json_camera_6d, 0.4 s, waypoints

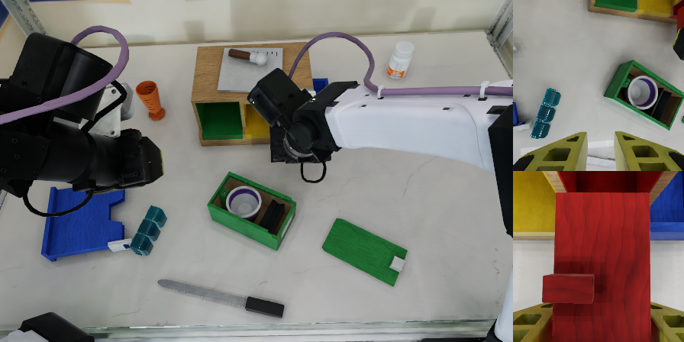R 77 -43 690, 3 4 100, 100 -3 -3, 44. L -154 -3 499, 26 9 96, 95 -19 -24, 16. Camera 619, -5 -54 -84
{"right": {"position": [0.077, -0.043, 0.690], "rotation": [-0.028, -0.999, 0.045, 0.999, -0.030, -0.033], "gripper": 0.044}, "left": {"position": [-0.154, -0.003, 0.499], "rotation": [-0.162, -0.978, 0.134, 0.953, -0.190, -0.237], "gripper": 0.016}}

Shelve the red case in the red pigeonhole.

{"right": {"position": [0.082, -0.044, 0.697], "rotation": [-0.044, -0.996, 0.077, 0.998, -0.048, -0.050], "gripper": 0.000}, "left": {"position": [-0.153, -0.002, 0.499], "rotation": [-0.167, -0.977, 0.131, 0.952, -0.195, -0.236], "gripper": 0.016}}
